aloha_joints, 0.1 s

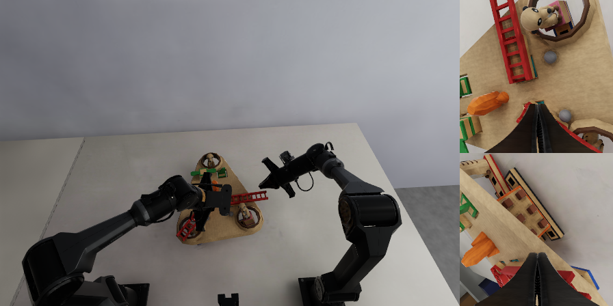R joints 0 103 -66 49 65 10, 333 -148 146, 6 70 -72, -54 -58 -61, 0. L joints -52 88 -69 2 53 48, 234 23 211, 29 -29 -91, -93 14 -34, 0. Camera -96 -35 887, 62 0 -79, -3 -100 -3
[-0.900, 1.536, -1.204, 0.043, 0.920, 0.839, 0.00, 0.004, 1.802, -1.146, 0.850, 1.130, 0.168, 0.00]

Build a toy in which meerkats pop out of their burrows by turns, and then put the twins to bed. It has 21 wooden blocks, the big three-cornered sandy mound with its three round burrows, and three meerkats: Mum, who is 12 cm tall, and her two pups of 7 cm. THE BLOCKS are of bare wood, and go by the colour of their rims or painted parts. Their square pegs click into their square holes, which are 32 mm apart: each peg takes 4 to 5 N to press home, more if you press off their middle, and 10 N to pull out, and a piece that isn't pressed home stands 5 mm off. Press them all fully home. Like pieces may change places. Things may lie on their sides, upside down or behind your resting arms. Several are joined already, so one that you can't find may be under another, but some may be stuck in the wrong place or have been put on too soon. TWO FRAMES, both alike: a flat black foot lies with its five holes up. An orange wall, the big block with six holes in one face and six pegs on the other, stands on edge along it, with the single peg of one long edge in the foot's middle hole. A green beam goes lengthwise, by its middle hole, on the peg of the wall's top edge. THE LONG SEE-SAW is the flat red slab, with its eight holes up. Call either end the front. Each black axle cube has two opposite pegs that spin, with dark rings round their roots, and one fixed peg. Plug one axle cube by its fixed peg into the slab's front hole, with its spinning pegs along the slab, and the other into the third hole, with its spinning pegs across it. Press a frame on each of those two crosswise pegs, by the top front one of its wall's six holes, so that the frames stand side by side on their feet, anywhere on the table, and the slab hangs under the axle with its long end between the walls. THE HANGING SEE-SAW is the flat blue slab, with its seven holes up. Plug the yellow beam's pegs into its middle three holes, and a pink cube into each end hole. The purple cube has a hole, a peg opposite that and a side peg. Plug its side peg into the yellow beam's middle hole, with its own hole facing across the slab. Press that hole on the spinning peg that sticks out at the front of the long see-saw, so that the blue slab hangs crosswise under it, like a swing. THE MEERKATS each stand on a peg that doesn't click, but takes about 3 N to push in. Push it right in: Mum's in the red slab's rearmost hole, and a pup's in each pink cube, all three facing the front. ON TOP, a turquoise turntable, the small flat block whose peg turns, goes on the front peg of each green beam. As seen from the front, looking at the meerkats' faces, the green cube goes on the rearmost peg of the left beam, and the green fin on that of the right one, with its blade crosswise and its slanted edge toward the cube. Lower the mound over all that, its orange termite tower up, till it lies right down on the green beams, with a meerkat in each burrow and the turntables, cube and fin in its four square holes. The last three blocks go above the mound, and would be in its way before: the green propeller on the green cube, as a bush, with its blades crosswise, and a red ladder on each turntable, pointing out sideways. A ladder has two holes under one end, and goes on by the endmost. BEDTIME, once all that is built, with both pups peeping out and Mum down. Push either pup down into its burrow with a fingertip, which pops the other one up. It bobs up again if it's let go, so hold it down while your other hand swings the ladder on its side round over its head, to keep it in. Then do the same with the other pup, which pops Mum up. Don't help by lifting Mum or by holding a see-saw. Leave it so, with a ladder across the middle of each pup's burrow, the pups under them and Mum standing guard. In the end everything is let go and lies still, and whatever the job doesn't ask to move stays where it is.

[-1.016, 1.626, -1.331, 0.189, 0.952, 0.823, 0.00, -0.002, 1.816, -1.143, 0.865, 1.136, 0.161, 0.00]
